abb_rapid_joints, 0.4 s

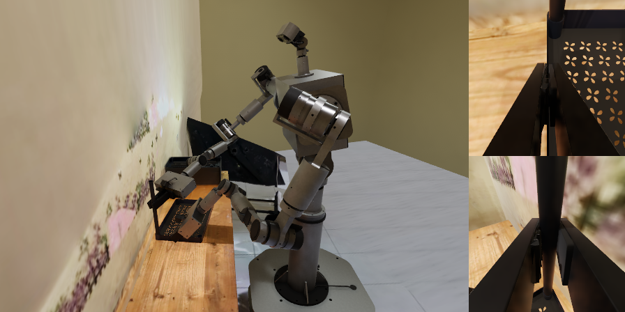R joints 155 -88 -133 -49 65 9 -24, 638 117 153, 54 79 -28, 83 -56 0, 13. L joints 51 95 -36 -78 17 73 -78, 565 131 20, 64 -8 -77, -12 -99 1, 2. Base. Head 0 57. Camera 358 1036 677, -2 -94 -34, -100 2 0
T_ROB_R: MoveAbsJ [154.8,-88.4,-133.0,-49.1,64.9,9.4,-24.1], vmax, fine, tool0;
T_ROB_R: g_MoveTo 12.7;
T_ROB_L: MoveAbsJ [51.4,94.6,-36.3,-77.7,17.0,73.0,-77.6], vmax, fine, tool0;
T_ROB_L: g_MoveTo 1.6;
Set_base [0.0,0.0,0.0];
Set_head [0.0,57.0];

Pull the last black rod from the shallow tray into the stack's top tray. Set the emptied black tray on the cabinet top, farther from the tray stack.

T_ROB_R: MoveAbsJ [152.4,-88.9,-126.2,-52.3,59.2,14.4,-24.7], vmax, fine, tool0;
T_ROB_R: g_MoveTo 0.0;
T_ROB_L: MoveAbsJ [51.2,94.9,-36.0,-77.4,17.0,73.5,-77.9], vmax, fine, tool0;
T_ROB_L: g_MoveTo 0.0;
Set_head [0.0,56.9];
